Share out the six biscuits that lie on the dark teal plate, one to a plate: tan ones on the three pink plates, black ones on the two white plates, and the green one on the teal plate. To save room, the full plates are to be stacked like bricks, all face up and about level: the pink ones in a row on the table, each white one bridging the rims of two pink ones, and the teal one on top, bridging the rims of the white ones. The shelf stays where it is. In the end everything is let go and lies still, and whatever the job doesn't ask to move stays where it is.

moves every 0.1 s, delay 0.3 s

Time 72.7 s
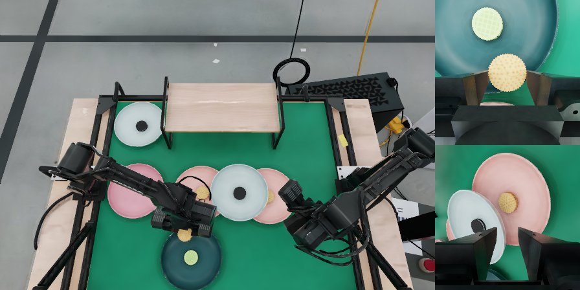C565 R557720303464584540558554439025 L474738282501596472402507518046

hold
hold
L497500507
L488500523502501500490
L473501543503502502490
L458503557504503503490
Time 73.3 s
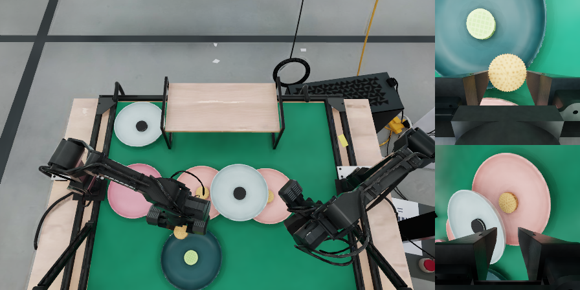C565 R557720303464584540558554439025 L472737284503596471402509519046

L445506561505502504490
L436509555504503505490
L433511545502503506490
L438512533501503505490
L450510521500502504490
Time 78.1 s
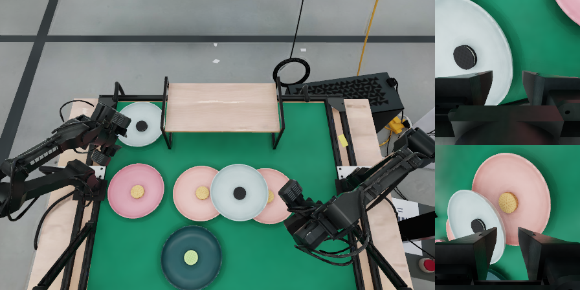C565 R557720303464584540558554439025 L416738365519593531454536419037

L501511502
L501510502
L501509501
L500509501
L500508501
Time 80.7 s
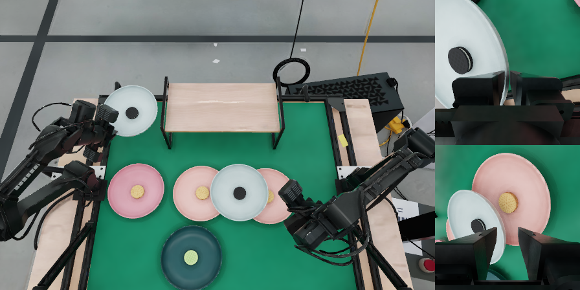C565 R557720303464584540558554439025 L415722366529583548458556429006

L500455488
L500464491
L500481496
L500492499
hold
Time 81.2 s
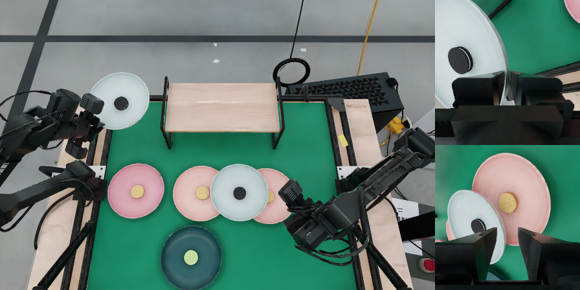C565 R557720303464584540558554439025 L414695359530581550459558430006

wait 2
L504500499500504500495
L513503493499514501495
L525506486499527503495
L533509477500538503495
L536510469501545502495
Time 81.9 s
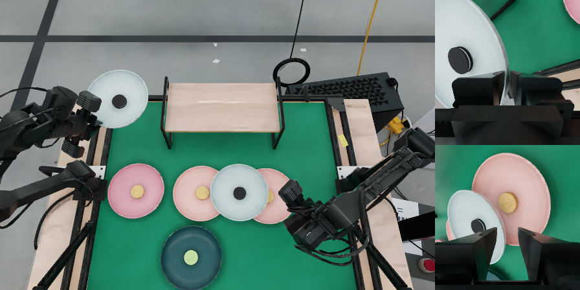C565 R557720303464584540558554439025 L415691358531582549456558431006

L535510464502548501495
L532508462503548499495
L525506463503543498495
L517504469502533498495
L510503480501520498495
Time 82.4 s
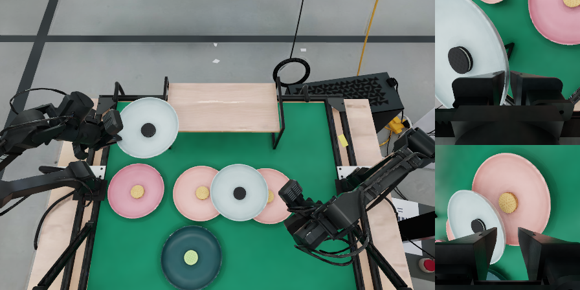C565 R557720303464584540558554439025 L431695344553583519420556477006

L504501492501508499495
hold
hold
hold
hold
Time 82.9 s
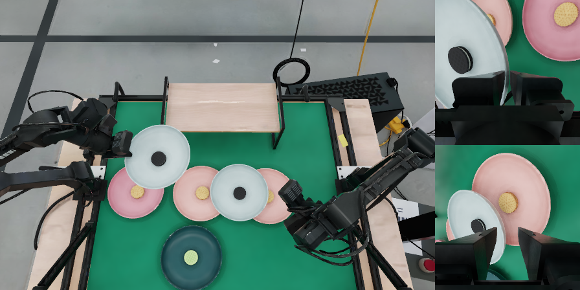C565 R557720303464584540558554439025 L437697334557582498419557511006

hold
L501504500500502501495
L504518501500506503495
L507537502500512505495
L507552500499517506495
L503559497498519505495
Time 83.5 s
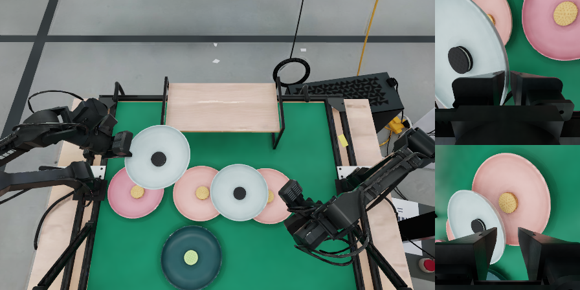C565 R557720303464584540558554439025 L437698334557582497419557513006

L498560494498519504495
L494554492497517502495
L492543491497514501495
L493527493498509501495
L497511496499504500495
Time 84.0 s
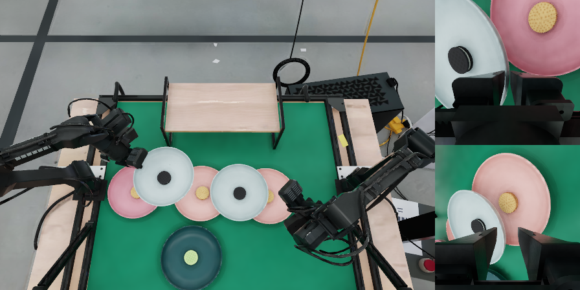C565 R557720303464584540558554439025 L438724333547586480422551535006

L499503498
hold
hold
hold
L499504499
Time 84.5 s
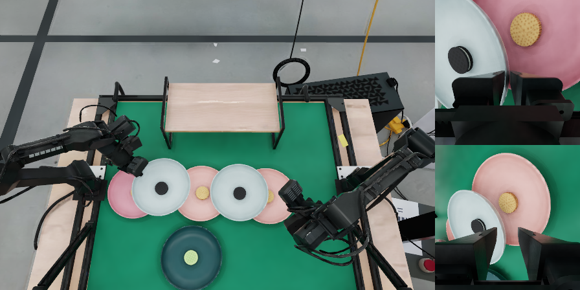C565 R557720303464584540558554439025 L436733330544585473426552542006

L499507497500500501495
L500508497
L500507498
L500506500
L499505499
L499504499
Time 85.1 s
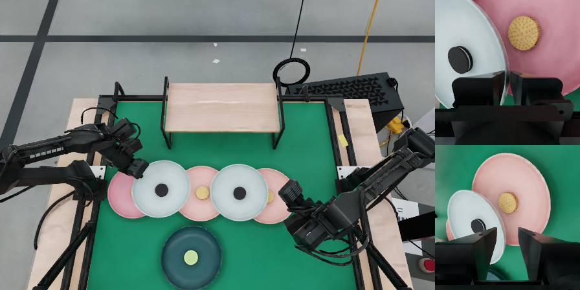C565 R557720303464584540558554439025 L436736329544586472425552542006

L500502500
L500501501501500500520
L500500500501500500520
L500500500500500500516
hold
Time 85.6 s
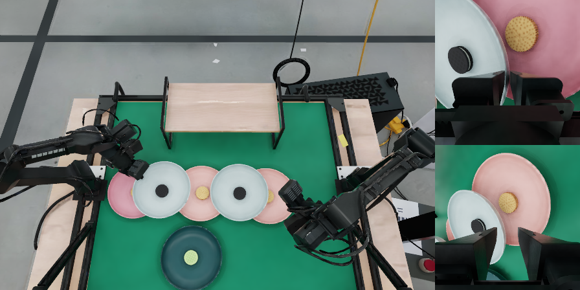C565 R557720303464584540558554439025 L436738329544586473425552542007

hold
hold
hold
L493483504500500501506
L486465507500500501506
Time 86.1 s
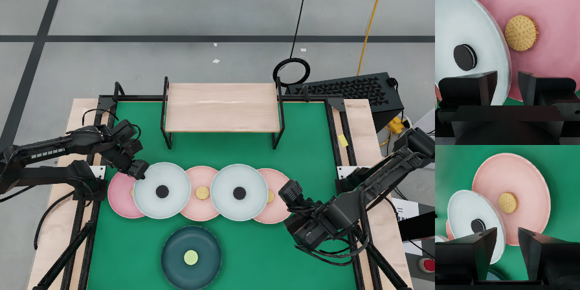C565 R557720303464584540558554439025 L436738329544586473425552542025

L500458497503495498509
L516462484506490496506
L528466478508485494500
L530470476508484495500
L528475478508485495500
L525478479507486496500
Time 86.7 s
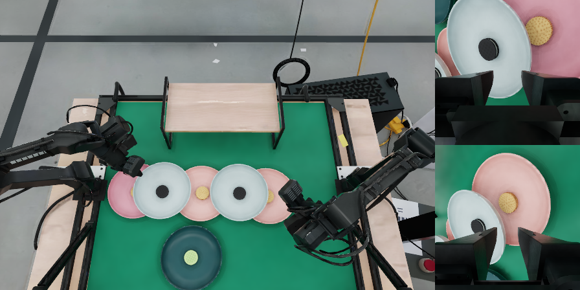C565 R557720303464584540558554439025 L438722327548586481423551539035

L514488489504492498500
L505496496501497499500
hold
hold
hold
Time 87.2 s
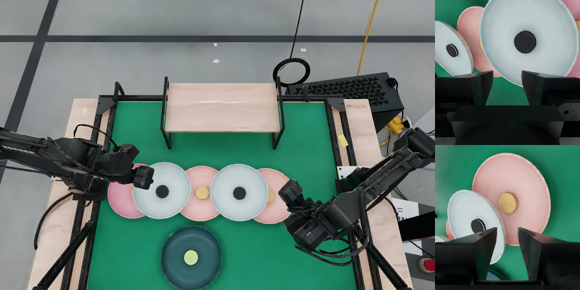C565 R557720303464584540558554439025 L449712318554584503419551528035

L504502497
L513507487501502500500
L523516472501503500500
L529524458501504499500
L527532446501504498500
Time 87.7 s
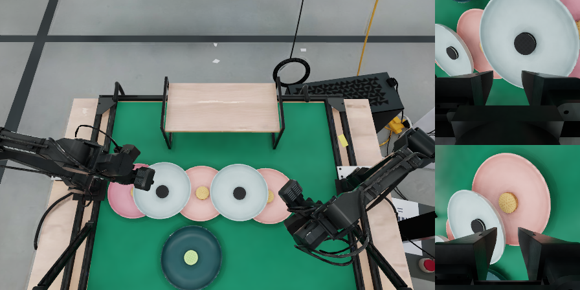C565 R557720303464584540558554439025 L450713317554584502419551530035

L521537437501504497500
L511539435500505497500
L501537441500504496500
L496530454500504496500
L495519471500502498500
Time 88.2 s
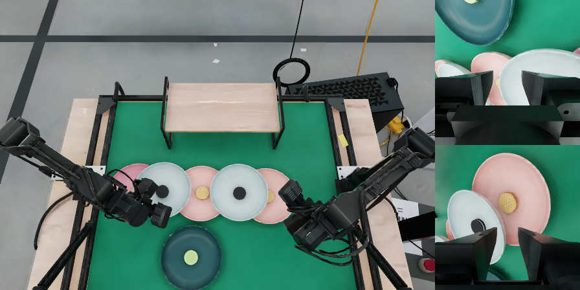C565 R557720303464584540558554439025 L461728293556583500423552537035

L498508489
L500501498
hold
hold
hold
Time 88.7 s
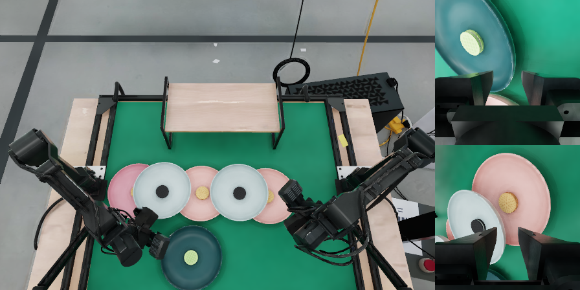C565 R557720303464584540558554439025 L460739277559581498427555540035

L502503499
L503507499
L503509500500501499500
L503510500
L503510500
L503509500
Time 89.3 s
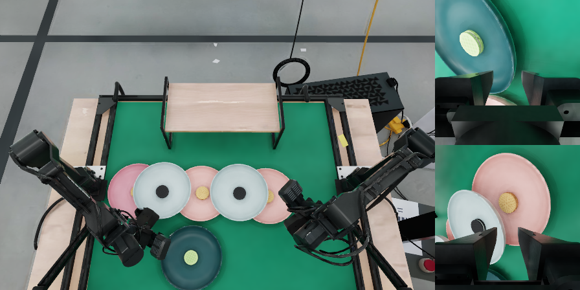C565 R557720303464584540558554439025 L460740277559581498427555540035

L502509500
L502509500
L502507500
L501505500
L501504500
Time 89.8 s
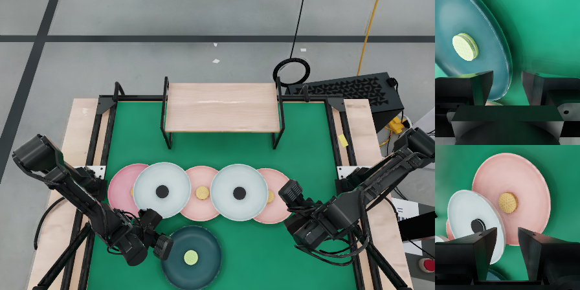C565 R557720303464584540558554439025 L462745277560580498427555541035

L501503501
L500502500500500500464
L500501500500500500464
L499501500500500501477
L499500501500500500494
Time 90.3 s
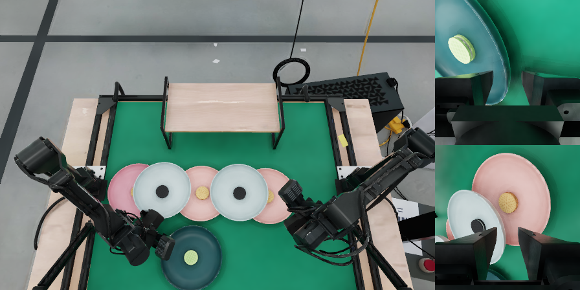C565 R557720303464584540558554439025 L463747277560580498427555541029

L500500500500500500494
L500500500500500500494
L502486504501499498494
L503473507501499497494
L509462520501498497494
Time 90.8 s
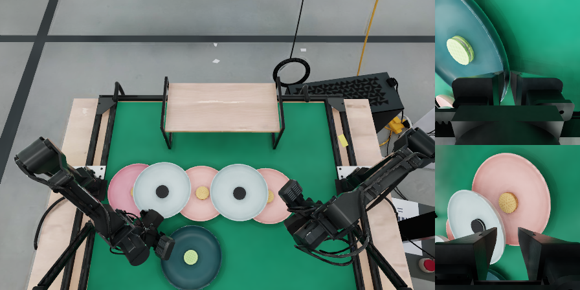C565 R557720303464584540558554439025 L462747277559580498427555541006

L515458531501496498494
L515462533501496499494
L513467530500497499494
L507482516
L502493505
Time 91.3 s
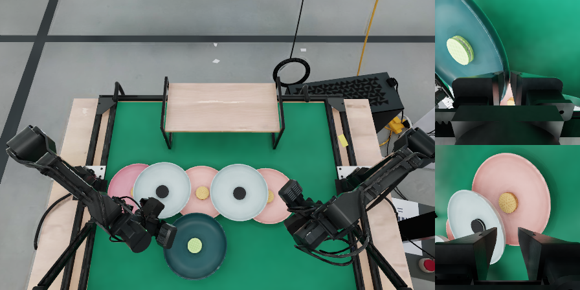C565 R557720303464584540558554439025 L467733286562578502427557539006

hold
hold
L500501518500491501494
L497502557499473501494
L491502585499458501494
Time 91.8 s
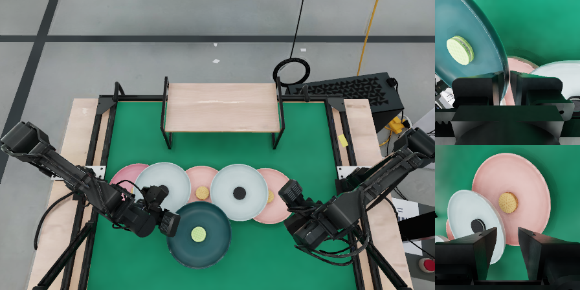C565 R557720303464584540558554439025 L469726291562578502427557538006

L487501574500464501494
L492500534500483500494
L498500507500497500494
hold
hold
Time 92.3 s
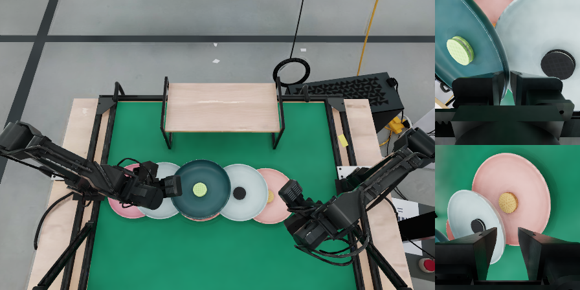C565 R557720303464584540558554439025 L466727318554579530417556501006

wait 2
L499502499
L499504499501499499494
L499507499
L499508499
L500507499
L499506500
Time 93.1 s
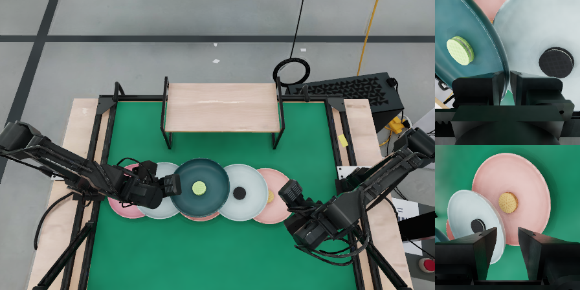C565 R557720303464584540558554439025 L466727318554578530418557500006

L500503501
L500502501
L500502500500500500520
L499501500500500500520
L499501500500500500516
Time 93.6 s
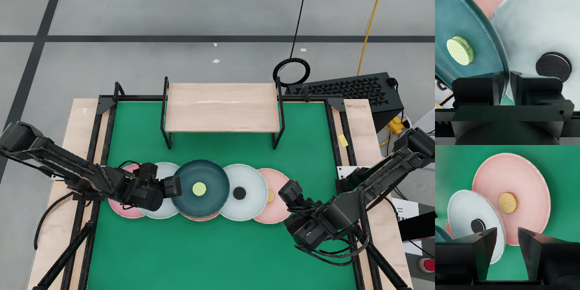C565 R557720303464584540558554439025 L466730318554578531418557500006

hold
hold
hold
hold
L491482495
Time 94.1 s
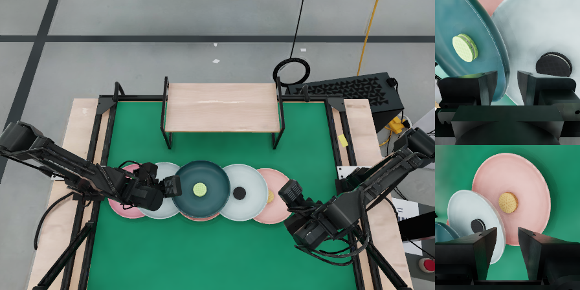C565 R557720303464584540558554439025 L466730318554578531418557500025

L482464490
L476452499500498500500
L472452510500495501500
L474456514500495500500
L475462514500495500500
L486479508499497500500
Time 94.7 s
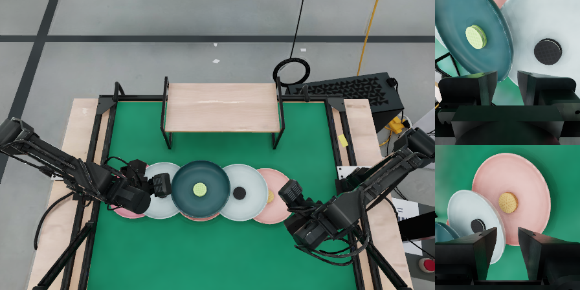C565 R557720303464584540558554439025 L459716317554578532418557499025

L496493502
hold
hold
hold
hold
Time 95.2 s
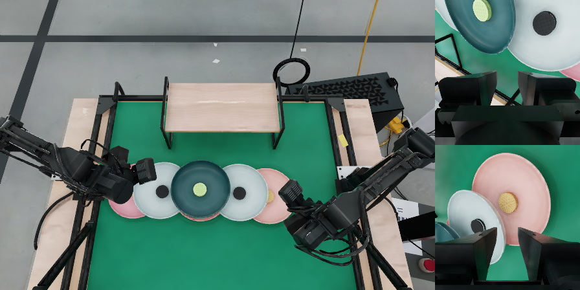C565 R557720303464584540558554439025 L452704321552578535418557494025

hold
hold
hold
hold
hold
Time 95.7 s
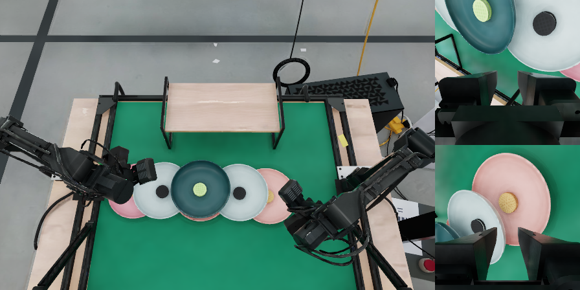C565 R557720303464584540558554439025 L452704321552578535418557494025

hold
hold
hold
hold
hold
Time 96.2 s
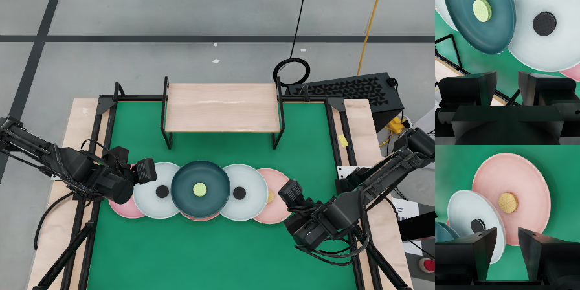C565 R557720303464584540558554439025 L452704321552578535418557494025

done
